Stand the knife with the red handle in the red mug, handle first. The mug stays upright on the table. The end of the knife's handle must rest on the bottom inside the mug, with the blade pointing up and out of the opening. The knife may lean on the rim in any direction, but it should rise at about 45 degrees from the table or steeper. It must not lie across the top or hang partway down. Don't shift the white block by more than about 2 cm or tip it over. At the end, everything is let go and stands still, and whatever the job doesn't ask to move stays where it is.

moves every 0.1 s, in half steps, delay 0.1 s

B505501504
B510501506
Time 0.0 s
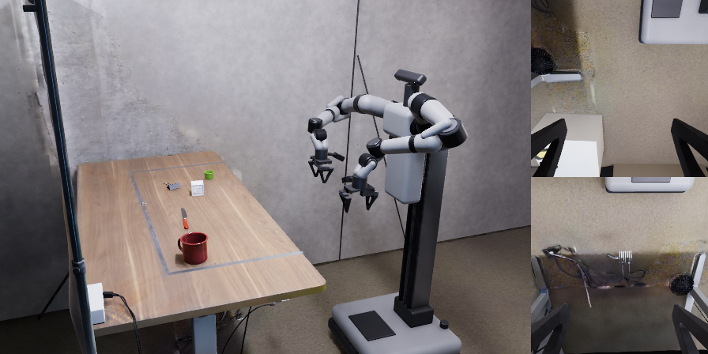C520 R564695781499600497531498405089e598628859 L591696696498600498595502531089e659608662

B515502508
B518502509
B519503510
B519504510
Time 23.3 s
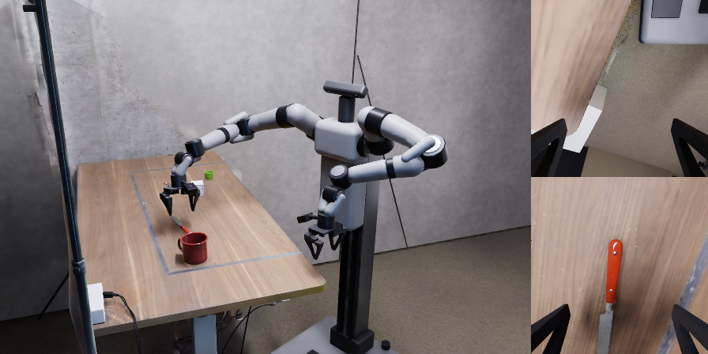C520 R424689676508597478418494443088e483625753 L549696610499600498572502569089e626608609

R496514513498506496500
R495514511498506496500
R495514509498506496500
R495514509498506496500
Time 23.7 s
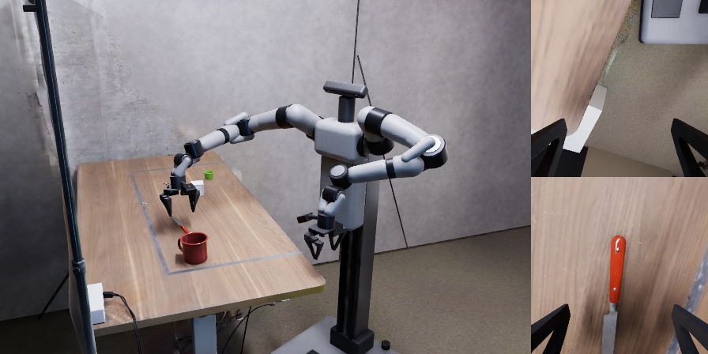C520 R423691678509597477416495445088e483625753 L549696610499600498572502569089e626608609

R499512507497504494500
R500514506497504494500
R497514506498504496500
R497514506497504497500
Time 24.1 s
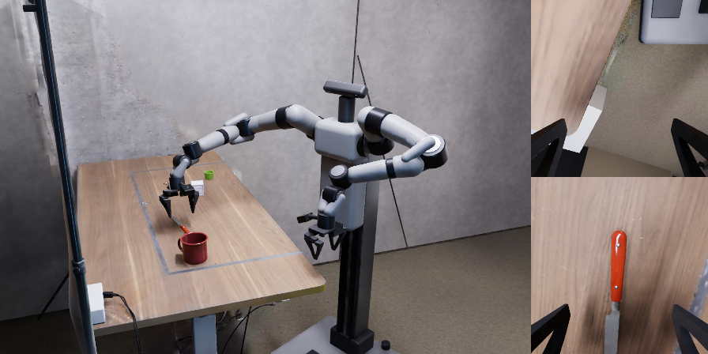C520 R423693679512596476415497447088e483626753 L549696610499600498572502569089e626608609

R499512504497504497500
R499514507498504496500
R497514509498506496500
R499514507497504494500
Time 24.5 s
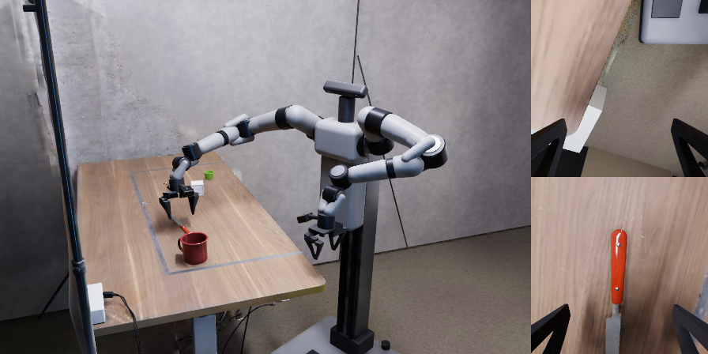C520 R423694680513596475414498449088e483627753 L549696610499600498572502569089e626608609

R497514506497504494500
R497510506
R500506503
hold
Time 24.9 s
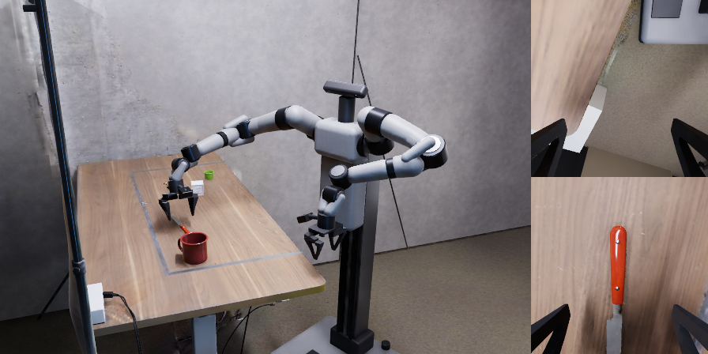C520 R423695680514595473414499450088e483628753 L549696610499600498572502569089e626608609

hold
hold
hold
hold
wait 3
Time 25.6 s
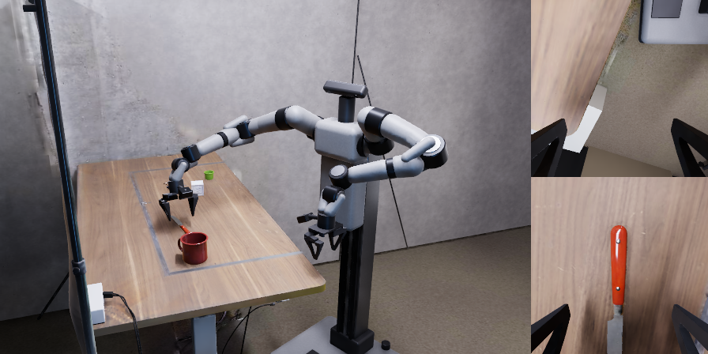C520 R423696681515595473413499450088e483628753 L549696610499600498572502569089e626608609

hold
R501510501500500500481
R501518501500502500481
R501522501501502501490
R501520501
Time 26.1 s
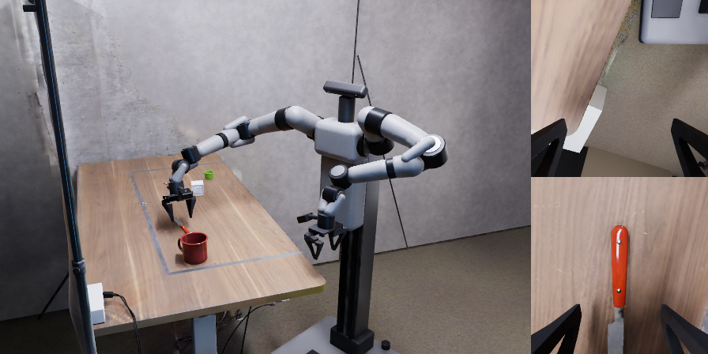C520 R423698680515595472413499450068e483629753 L549696610499600498572502569089e626608609

R500516503
R499516504
R499516504501502501482
R497516503501502501482
